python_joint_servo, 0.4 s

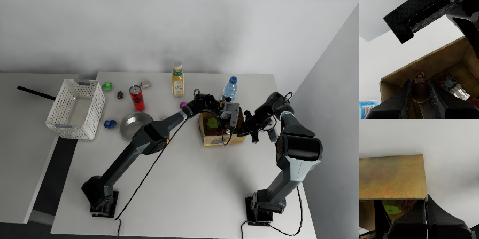R joints -8 101 -65 28 68 63, 287 -244 92, -7 42 -90, -99 -12 3, 3. L joints -47 152 -141 -35 50 79, 379 -229 75, 9 -72 -69, -92 20 -33, 29. Camera -167 -8 939, 52 3 -85, 5 -100 -1
right.servo_j([-0.143, 1.765, -1.127, 0.481, 1.179, 1.104])
right.gripper.move(0.003)
left.servo_j([-0.814, 2.647, -2.460, -0.619, 0.866, 1.370])
left.gripper.move(0.029)

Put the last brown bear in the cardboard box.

right.servo_j([-0.144, 1.766, -1.126, 0.483, 1.188, 1.105])
right.gripper.move(0.000)
left.servo_j([-0.819, 2.652, -2.471, -0.613, 0.842, 1.357])
left.gripper.move(0.043)
